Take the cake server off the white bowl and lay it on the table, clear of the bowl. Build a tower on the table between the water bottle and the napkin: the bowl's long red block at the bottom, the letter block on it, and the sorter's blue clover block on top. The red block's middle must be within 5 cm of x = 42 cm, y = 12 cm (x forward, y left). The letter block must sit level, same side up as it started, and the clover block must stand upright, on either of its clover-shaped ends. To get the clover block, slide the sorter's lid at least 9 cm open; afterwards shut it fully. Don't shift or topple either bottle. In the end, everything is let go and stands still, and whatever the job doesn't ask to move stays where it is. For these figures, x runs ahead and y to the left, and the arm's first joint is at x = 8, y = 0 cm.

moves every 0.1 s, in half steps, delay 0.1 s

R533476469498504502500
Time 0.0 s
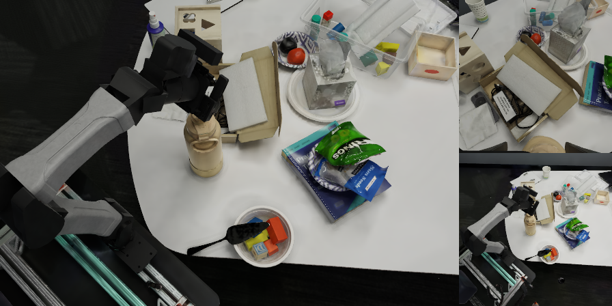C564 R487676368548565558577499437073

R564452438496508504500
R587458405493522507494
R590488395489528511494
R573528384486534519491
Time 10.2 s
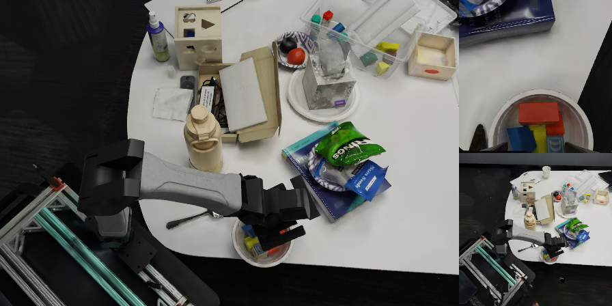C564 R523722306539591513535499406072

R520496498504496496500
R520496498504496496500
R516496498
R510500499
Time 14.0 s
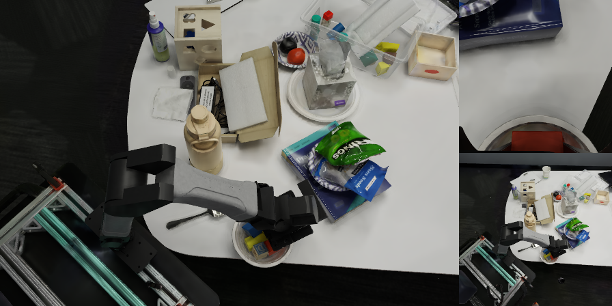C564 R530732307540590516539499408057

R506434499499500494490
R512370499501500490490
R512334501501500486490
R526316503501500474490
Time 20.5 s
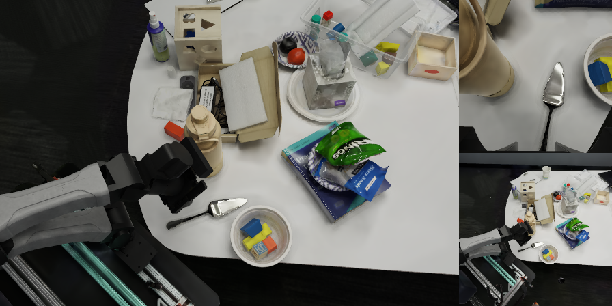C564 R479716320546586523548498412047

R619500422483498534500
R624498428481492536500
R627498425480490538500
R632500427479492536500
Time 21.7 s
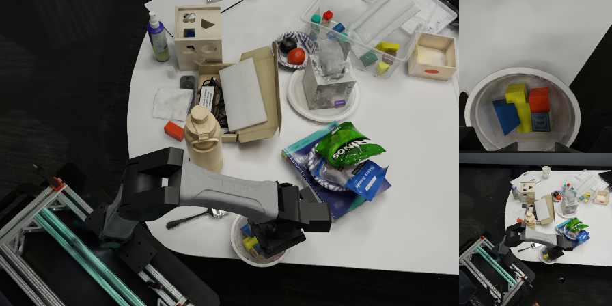C564 R518724297507600504543501410047

R508506497
R506506497
R504506500
R502506500
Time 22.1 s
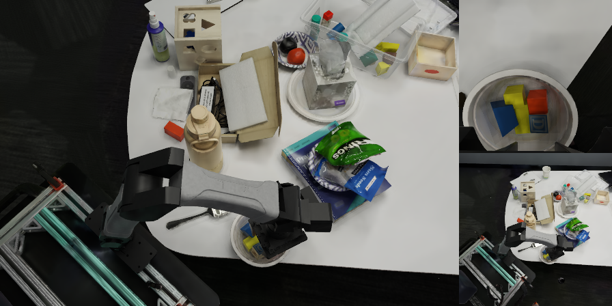C564 R519724297507600504545500410047

hold
hold
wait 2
R492526501502486504500
R486550501503472508500
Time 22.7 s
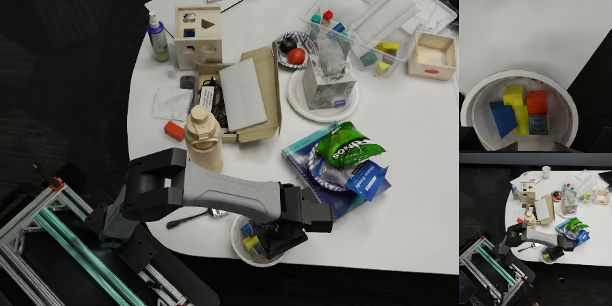C564 R520725296507600504546500411047

R484556500501472508496
R476556500501478510500
R484544500501486506500
R488536501502492504500
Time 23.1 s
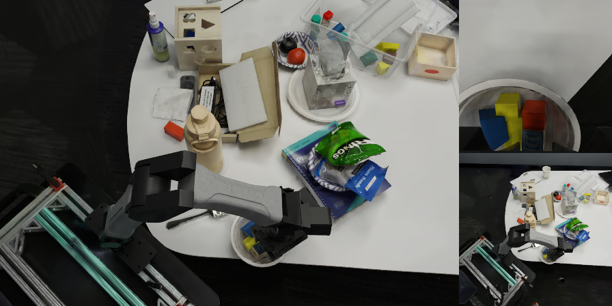C564 R522732295508600504555499417041

R482526504503496506500
R476520504501498508500
R474516504501498508500
R474516504501498510500
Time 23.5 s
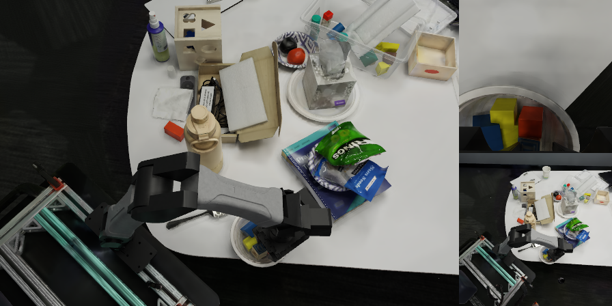C564 R523733295509599504557498418041

R474516504501498510500
R474516504501500508500
R476514502501500508500
R486508503
R496502502
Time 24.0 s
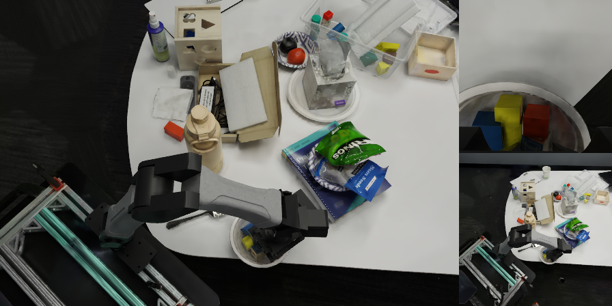C564 R520735295506600504557500418041

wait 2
R508472503501500490500
R520442502500500480500
R520420502500486482500
R522402504501474486500
R520428502499450494500
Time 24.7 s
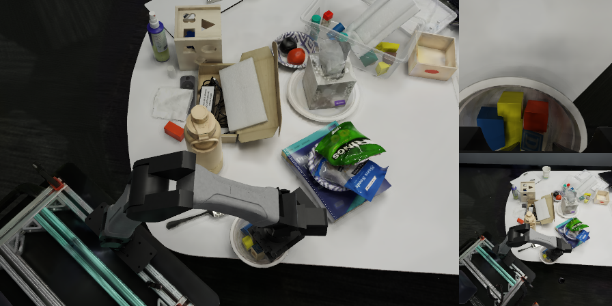C564 R519732295506600504559500419041

R530458501498430498500
R526470500496412500500
R526472498496402502500
R522472496496396504500
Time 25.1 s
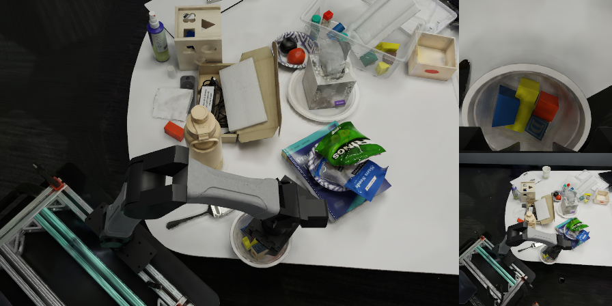C564 R519727296500600505582503443041

R518470494494392505500
R522474494494388503500
R522478494494386505500
R518482494495386507500
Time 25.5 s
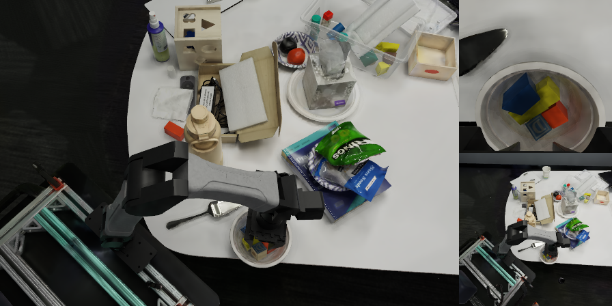C564 R519728296491600502599510493041

R518482496497386508500
R516476498498418502500
R516472498500450496500
R516468500499476492500
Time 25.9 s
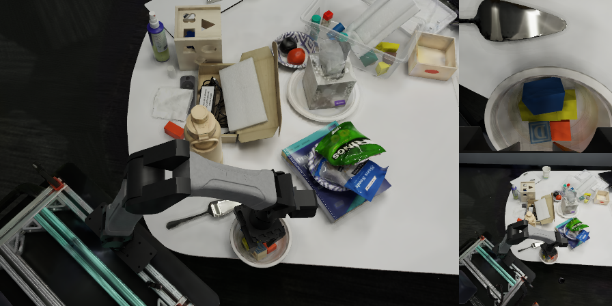C564 R520730295483598495589517542041

R514468501499488492500
R512468499499494490500
R512468499499496490500
R510472499499498492500
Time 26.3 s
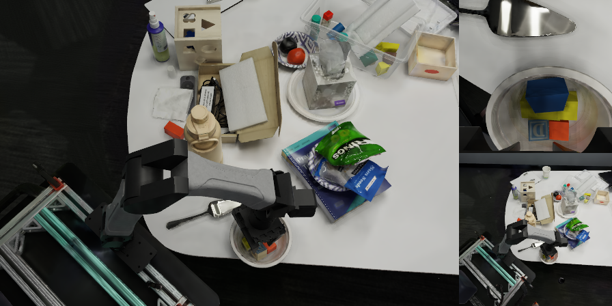C564 R520728295484599495587516546041

R506484499
R504494500
R504496502
R504496502
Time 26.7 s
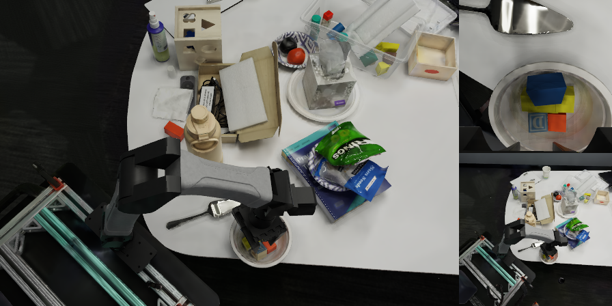C564 R521726295486599494587515547041

R504496502
R504496500
R506496499
R506496499
R504498500
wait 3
R504524496
R507548491500500498500
R503554490
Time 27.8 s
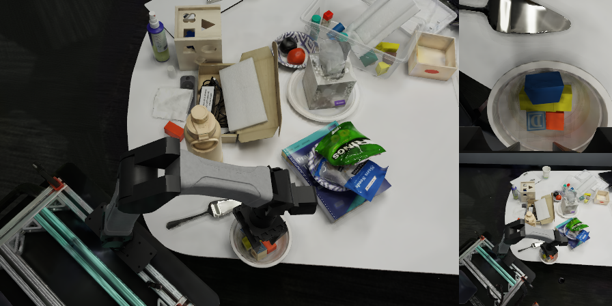C564 R524726296491599494588510547041

R483560492499498508500
R467562491499498514500
R463560491500498516500
R465552491500498516500
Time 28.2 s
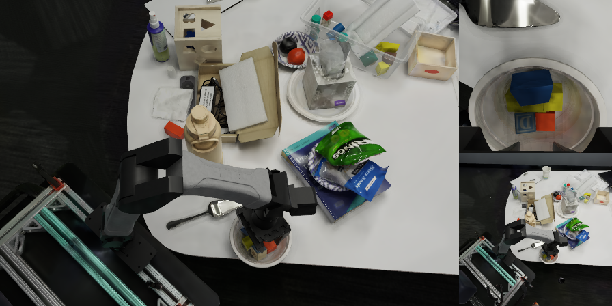C564 R524729296493600494588509547041

R471544493499498514500
R477540492499498512500
R477540492499498512500
R477540492499500512500
R475540492499500512500
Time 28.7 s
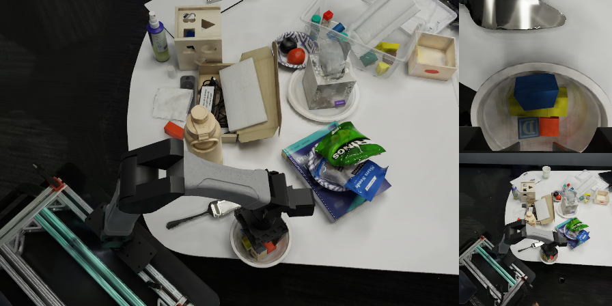C564 R523731296492599494587510548041

R479532492499500512500
R489516495499500506500
R498506498
R498504498
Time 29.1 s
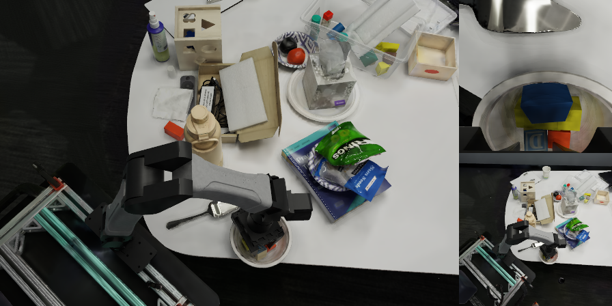C564 R521734295487599494587514548041

R498504498
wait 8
R498502498500500502460
R498502498500500502460
R494502501500500502473
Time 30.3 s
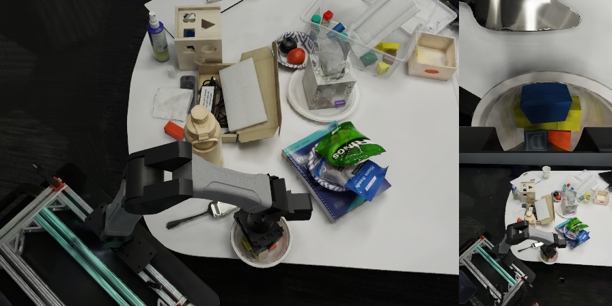C564 R521734295488599494587514548028

R496500502502500502475
R496500502502500502475
R496500502502500502475
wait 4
R520460504503500486490
R543418504503500470490
R534382503501500474490
R524350504502500478490
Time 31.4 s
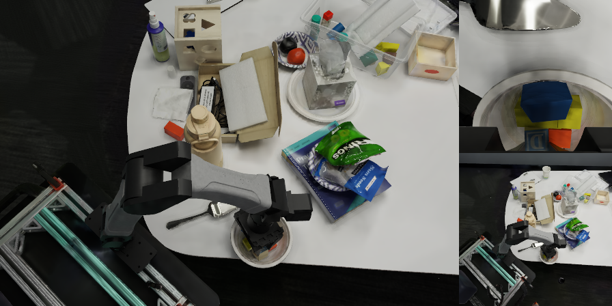C564 R521733294488599494587513548027

R523338512506504477490
R528338519509508473490
R491378537518526474490
R455418555526542477490
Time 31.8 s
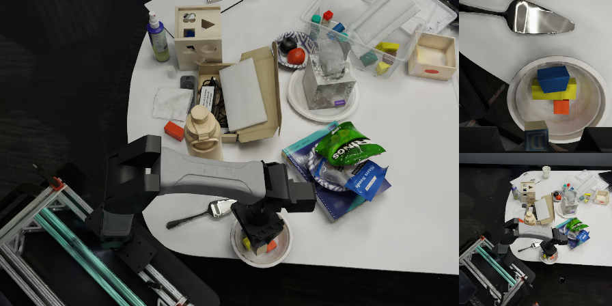C564 R519715295488599495588513547027

R440450562532558477490
R436470566538564478490
R438478566540568478490
R436476566540570480490
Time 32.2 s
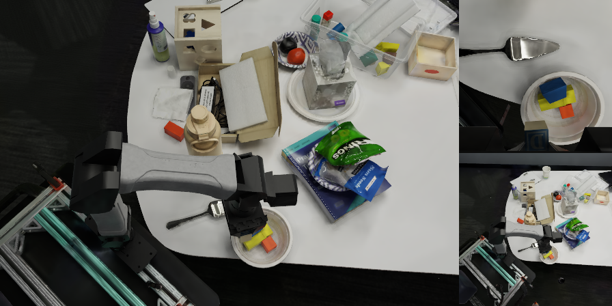C564 R507711301498599513598500519027

R430476567541570484490
R430476567543570484490
R428478565543570486490
R426478567543570488490
